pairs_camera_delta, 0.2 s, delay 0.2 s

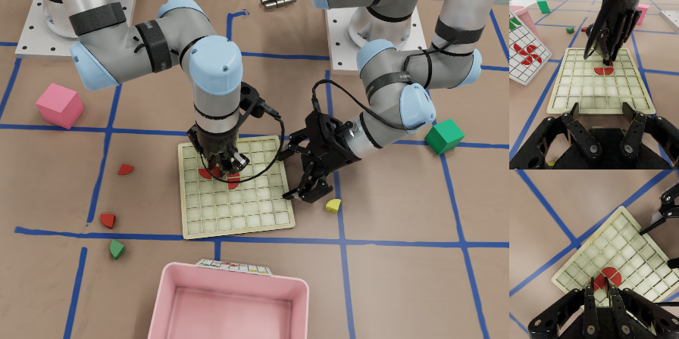R -75 -4 914, -7 49 87, 80 55 -25, 25. L 53 18 926, -75 41 53, -13 -87 48, 89. Camera 817, 7 -50 -87

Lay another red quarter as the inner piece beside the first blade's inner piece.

R: position x=-1 y=+1 z=+2 rotation rx=+0.0 ry=+0.3 rz=+0.5 grip=+13 | L: position x=+0 y=+0 z=+0
